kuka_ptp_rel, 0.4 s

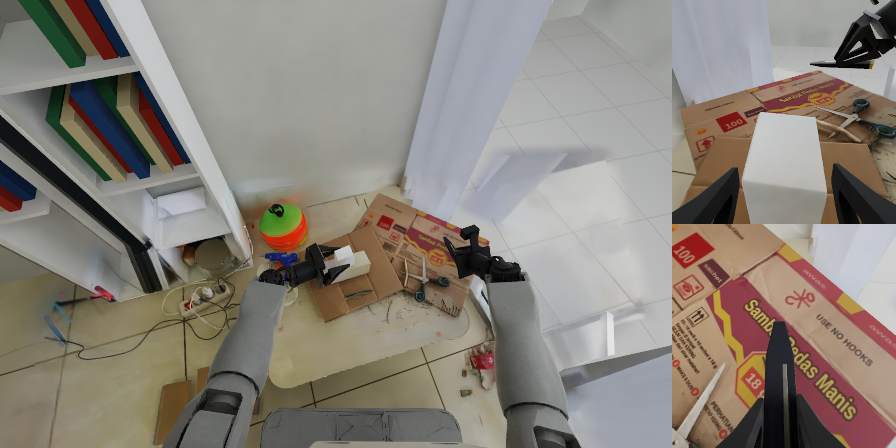R joints -3 -2 -13 66 23 -17 33, 592 -293 91, 67 24 -70, 35 -94 1, 20. L joints 9 5 -8 -47 -1 -30 57, 556 49 127, 43 -89 -15, -90 -43 0, 56. Torso joints -545. Base. Camera 161 60 990, 51 1 -86, 0 -100 0

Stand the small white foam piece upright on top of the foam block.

R: PTP_REL {A1 0.89, A2 -0.42, A3 1.60, A4 1.32, A5 0.21, A6 0.35, A7 2.51}
R: GRIP(6.4)
L: PTP_REL {A1 -1.04, A2 0.26, A3 0.00, A4 -3.43, A5 0.16, A6 1.79, A7 0.06}
L: GRIP(57.1)
